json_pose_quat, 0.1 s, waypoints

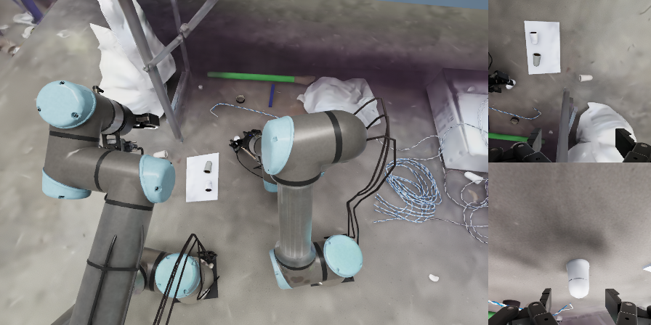R 547 20 53, 66 39 -65, -51 86 0, 66. L 374 304 428, 50 1 -87, 1 100 1, 88. Camera -86 40 1007, 47 -3 -88, -11 -99 -2
{"right": {"position": [0.547, 0.020, 0.053], "rotation": [0.405, -0.239, 0.876, 0.111], "gripper": 0.066}, "left": {"position": [0.374, 0.304, 0.428], "rotation": [0.259, 0.006, 0.966, 0.005], "gripper": 0.088}}

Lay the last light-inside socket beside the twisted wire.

{"right": {"position": [0.551, 0.023, 0.043], "rotation": [0.405, -0.239, 0.875, 0.115]}}
